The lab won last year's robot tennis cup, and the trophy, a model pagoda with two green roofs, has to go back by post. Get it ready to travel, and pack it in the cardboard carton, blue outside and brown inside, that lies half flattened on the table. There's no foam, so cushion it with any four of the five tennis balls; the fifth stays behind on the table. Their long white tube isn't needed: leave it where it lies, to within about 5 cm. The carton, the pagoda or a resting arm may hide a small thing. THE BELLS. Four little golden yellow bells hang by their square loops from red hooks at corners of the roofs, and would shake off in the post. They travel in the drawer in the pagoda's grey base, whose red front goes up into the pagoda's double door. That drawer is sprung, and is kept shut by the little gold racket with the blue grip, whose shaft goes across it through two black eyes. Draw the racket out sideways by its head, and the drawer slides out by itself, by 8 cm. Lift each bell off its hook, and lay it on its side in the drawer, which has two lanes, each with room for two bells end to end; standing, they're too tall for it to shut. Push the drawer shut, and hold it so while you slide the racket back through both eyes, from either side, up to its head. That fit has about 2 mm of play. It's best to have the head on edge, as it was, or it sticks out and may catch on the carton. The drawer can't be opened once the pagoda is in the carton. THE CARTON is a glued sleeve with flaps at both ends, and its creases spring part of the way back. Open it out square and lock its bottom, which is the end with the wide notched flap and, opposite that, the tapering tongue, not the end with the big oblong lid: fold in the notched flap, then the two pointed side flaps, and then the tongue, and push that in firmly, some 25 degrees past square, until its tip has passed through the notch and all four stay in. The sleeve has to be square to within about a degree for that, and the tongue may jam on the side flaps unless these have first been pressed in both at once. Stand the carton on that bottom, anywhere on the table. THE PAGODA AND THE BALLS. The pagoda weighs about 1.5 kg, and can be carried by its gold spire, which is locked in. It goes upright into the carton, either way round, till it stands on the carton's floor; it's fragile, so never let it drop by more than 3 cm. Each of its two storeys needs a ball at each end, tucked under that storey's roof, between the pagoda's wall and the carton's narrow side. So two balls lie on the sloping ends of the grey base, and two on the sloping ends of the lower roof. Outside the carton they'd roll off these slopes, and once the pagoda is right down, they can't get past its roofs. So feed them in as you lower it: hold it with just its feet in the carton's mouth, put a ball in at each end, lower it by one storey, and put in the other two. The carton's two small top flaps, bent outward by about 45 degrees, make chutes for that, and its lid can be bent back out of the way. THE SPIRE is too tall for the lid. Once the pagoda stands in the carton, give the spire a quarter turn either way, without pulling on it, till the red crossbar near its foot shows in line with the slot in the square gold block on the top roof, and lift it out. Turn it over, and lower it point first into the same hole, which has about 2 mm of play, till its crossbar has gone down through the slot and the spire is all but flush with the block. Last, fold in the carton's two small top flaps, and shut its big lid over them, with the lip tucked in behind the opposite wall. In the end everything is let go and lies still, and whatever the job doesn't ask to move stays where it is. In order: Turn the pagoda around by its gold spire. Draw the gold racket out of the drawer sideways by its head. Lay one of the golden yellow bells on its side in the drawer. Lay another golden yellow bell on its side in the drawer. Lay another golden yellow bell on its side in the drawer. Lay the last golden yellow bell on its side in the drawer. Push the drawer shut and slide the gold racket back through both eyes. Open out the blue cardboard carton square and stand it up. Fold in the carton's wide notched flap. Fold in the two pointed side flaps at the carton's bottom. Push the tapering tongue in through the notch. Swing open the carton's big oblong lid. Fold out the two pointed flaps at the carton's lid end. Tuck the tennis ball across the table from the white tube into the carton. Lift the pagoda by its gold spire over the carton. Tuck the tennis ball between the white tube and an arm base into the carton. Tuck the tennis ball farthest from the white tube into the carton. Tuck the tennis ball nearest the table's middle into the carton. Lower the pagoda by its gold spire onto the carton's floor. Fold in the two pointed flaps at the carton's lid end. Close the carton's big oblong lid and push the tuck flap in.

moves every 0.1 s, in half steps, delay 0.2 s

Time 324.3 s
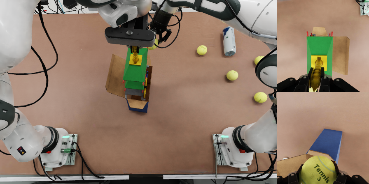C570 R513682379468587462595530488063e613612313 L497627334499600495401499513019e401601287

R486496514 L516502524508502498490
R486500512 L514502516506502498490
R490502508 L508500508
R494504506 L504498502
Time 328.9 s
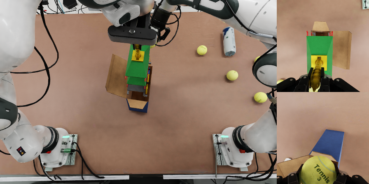C570 R511681381467586462594531487062e612614315 L499627337500600500401500514019e402602287

hold
hold
hold
hold
hold
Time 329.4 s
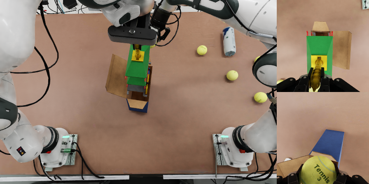C570 R511681381467586462594531487062e612614315 L499627337500600500401500514019e402602287

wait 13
L502508498
L506514496500502500490
L506522494
L506528494500504500490
L504532494
L498534494
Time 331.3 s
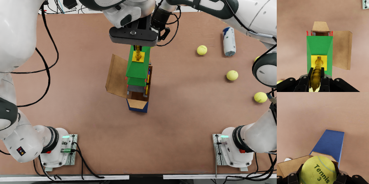C570 R511681381467586462594531487062e612614315 L499629338499600500401499514019e402602287

L494534492
L490532492
L488530492
L488530492
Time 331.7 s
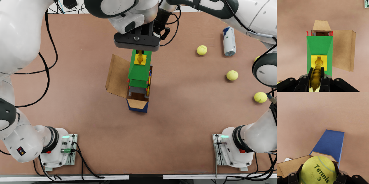C570 R511681381467586462594531487062e612614315 L501635338499600500401499514019e401601286

L488532494
L488532494
R494514480 L488522494
R486528460 L488510494
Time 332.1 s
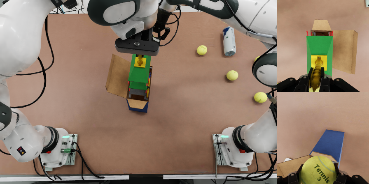C570 R511681381467586462594531487062e612614315 L501640338499600500401499514019e399600285

R480542444500502500490 L488498494
R482548434 L490492494
R492538442 L490490494
R498528444502506498490 L492492494
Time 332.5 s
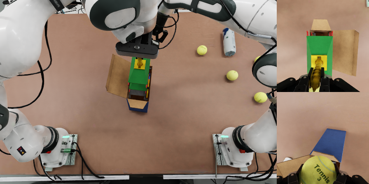C570 R508684378466586461594531488062e611614315 L501643337499600500401499514019e398600284

R502518450502506498490 L492494496
R504514454500508500490 L494498498
R504512458500508500490
R504512462498508500490
